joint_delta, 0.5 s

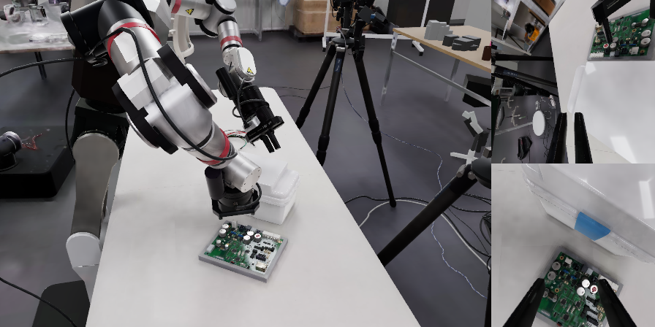R joints -41 -77 76 -106 105 -21 39, 233 -230 93, 10 43 -90, 99 -6 9, 75. L joints -85 41 -99 -99 6 23 72, 367 -66 195, 35 -66 -67, -77 21 -61, 8. Camera 124 -1061 749, 14 85 -51, 99 -16 0

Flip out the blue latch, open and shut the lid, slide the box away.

R595492437469609554675495 L500500500500500500500499
